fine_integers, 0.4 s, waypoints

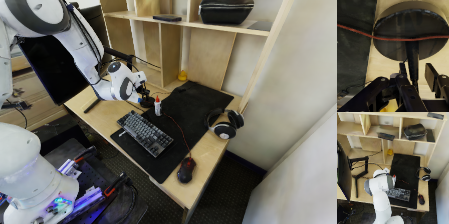R 650 140 76, 57 8 -82, -14 99 0, 30. Camera 100 -455 617, 60 44 -66, 58 -81 -2
65028,14038,7613,-1750,25212,543,3042

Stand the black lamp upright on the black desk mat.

65420,13853,8062,-1598,25172,615,0
